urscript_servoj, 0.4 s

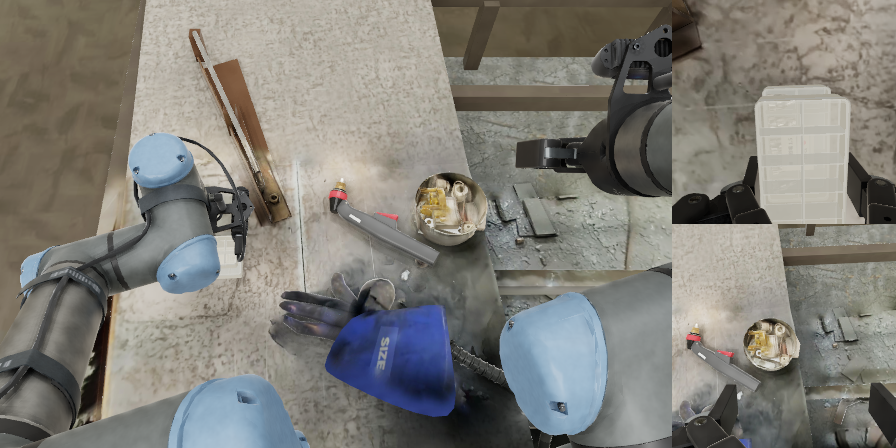R joints -73 -54 -111 -76 81 16, 380 -276 427, 50 -1 -86, -3 -100 -1, 88. L joints -72 -90 -131 -48 90 105, 417 209 63, 0 0 -100, -100 -4 0, 55. Camera 54 -9 944, 43 -1 -90, 0 -100 1
servoj([-1.2738, -0.9485, -1.9368, -1.3221, 1.4170, 0.2761]) # right
rq_move(0) # right
servoj([-1.2518, -1.5728, -2.2946, -0.8374, 1.5707, 1.8328]) # left
rq_move(94) # left

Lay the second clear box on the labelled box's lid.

servoj([-1.2515, -1.6196, -2.3210, -0.7663, 1.5701, 1.8331]) # left
rq_move(211) # left
